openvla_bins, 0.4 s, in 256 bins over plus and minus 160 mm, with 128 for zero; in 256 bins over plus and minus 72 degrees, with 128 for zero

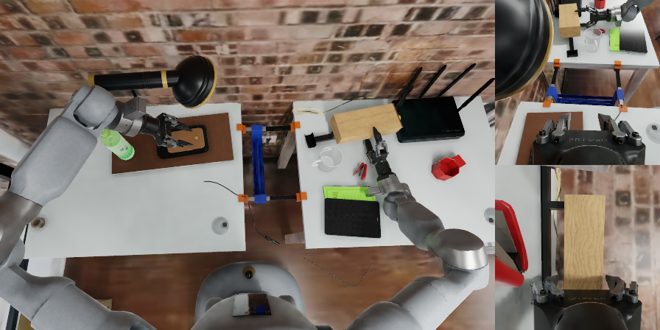R 472 -123 1168, -20 -93 31, -1 -31 -95, 78. L -178 -86 939, 64 15 75, 10 96 -28, 45. Camera 1148, 0 -31 -95

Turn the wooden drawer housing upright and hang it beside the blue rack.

125 116 132 128 128 128 197 128 128 128 128 128 128 115
